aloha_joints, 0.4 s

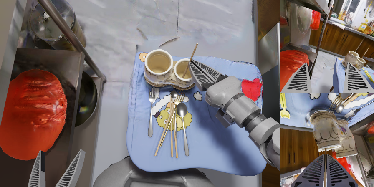R joints 37 -56 -140 -101 -85 -31 3, 636 -88 151, 72 59 -37, -55 81 21, 4. L joints 126 -17 -9 -163 -16 23 -14, 333 257 230, 92 -1 -38, 11 -95 30, 119. Camera 374 3 857, 22 9 -97, 9 -99 -7
[2.204, -0.294, -0.162, -2.853, -0.288, 0.405, -0.243, 0.99, 0.646, -0.969, -2.449, -1.766, -1.489, -0.542, 0.057, 0.03]

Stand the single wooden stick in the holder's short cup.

[2.204, -0.294, -0.162, -2.853, -0.288, 0.405, -0.243, 0.99, 0.674, -0.990, -2.467, -1.802, -1.514, -0.527, 0.082, 0.16]
